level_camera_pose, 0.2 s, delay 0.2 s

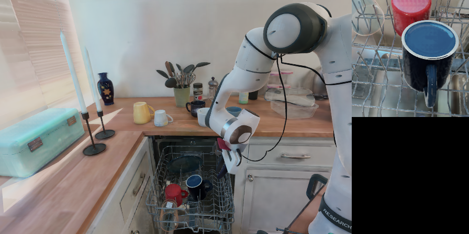R 167 612 732, -38 92 5, 3 -4 100, 37. Camera 473, -3 39 92, 100 6 0
R542653433462592505503496600037

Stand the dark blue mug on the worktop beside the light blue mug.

R536655432458590506504496600037
